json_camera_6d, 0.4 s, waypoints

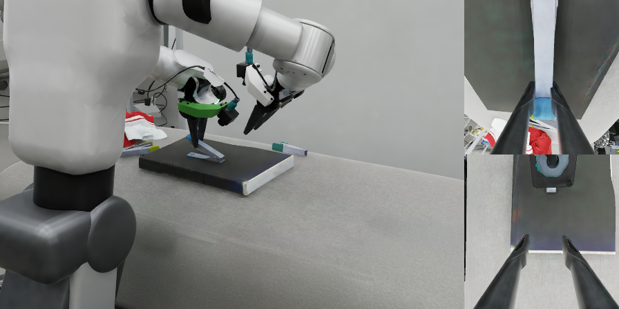R 39 -59 1186, -47 63 62, 57 -33 76, 32. L -72 -30 1293, -2 87 49, -56 39 -73, 15. Camera 424, 0 -95 -30
{"right": {"position": [0.039, -0.059, 1.186], "rotation": [-0.677, -0.708, 0.201, 0.566, -0.327, 0.757], "gripper": 0.032}, "left": {"position": [-0.072, -0.030, 1.293], "rotation": [0.825, 0.289, -0.485, -0.564, 0.391, -0.727], "gripper": 0.015}}

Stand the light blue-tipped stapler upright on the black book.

{"right": {"position": [0.039, -0.059, 1.186], "rotation": [-0.678, -0.708, 0.200, 0.565, -0.328, 0.757], "gripper": 0.031}, "left": {"position": [-0.072, -0.028, 1.295], "rotation": [0.830, 0.284, -0.481, -0.558, 0.392, -0.732], "gripper": 0.010}}
